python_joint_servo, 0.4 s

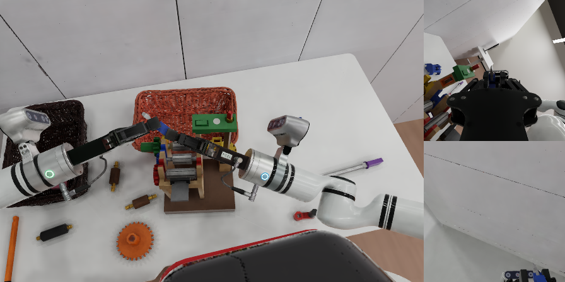R joints 20 99 -143 -84 -157 41 -98, 354 55 350, 46 85 27, 46 4 -89, 9. L joints -21 -92 94 63 -140 -79 33, 373 85 366, 22 -97 6, -46 -5 89, 19. Camera 112 38 792, 44 -10 -89, -21 -98 0
right.servo_j([0.343, 1.720, -2.498, -1.460, -2.742, 0.710, -1.712])
right.gripper.move(0.009)
left.servo_j([-0.366, -1.602, 1.633, 1.105, -2.441, -1.375, 0.576])
left.gripper.move(0.019)

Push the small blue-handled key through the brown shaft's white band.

right.servo_j([0.343, 1.722, -2.498, -1.463, -2.742, 0.711, -1.712])
right.gripper.move(0.000)
left.servo_j([-0.353, -1.572, 1.614, 1.045, -2.461, -1.451, 0.601])
left.gripper.move(0.020)
